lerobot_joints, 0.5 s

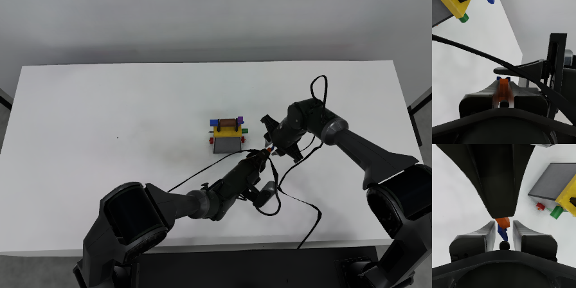R joints 18 113 -75 10 53 72, 337 -107 147, 3 19 -98, 79 59 14, 22. L joints -59 118 -50 -23 -41 111, 306 -77 167, 68 -62 -40, 20 -37 91, 11. Camera 20 38 954, 38 2 -93, -1 -100 -2
{"right_j1.pos": 18.5, "right_j2.pos": 113.3, "right_j3.pos": -75.0, "right_j4.pos": 9.8, "right_j5.pos": 52.8, "right_j6.pos": 72.3, "right_grip.pos": 22, "left_j1.pos": -58.8, "left_j2.pos": 118.3, "left_j3.pos": -49.7, "left_j4.pos": -22.6, "left_j5.pos": -41.4, "left_j6.pos": 111.1, "left_grip.pos": 11}

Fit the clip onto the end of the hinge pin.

{"right_j1.pos": 17.9, "right_j2.pos": 111.2, "right_j3.pos": -77.0, "right_j4.pos": 9.4, "right_j5.pos": 56.9, "right_j6.pos": 72.2, "right_grip.pos": 24, "left_j1.pos": -58.8, "left_j2.pos": 118.3, "left_j3.pos": -49.7, "left_j4.pos": -22.4, "left_j5.pos": -41.4, "left_j6.pos": 111.0, "left_grip.pos": 0}
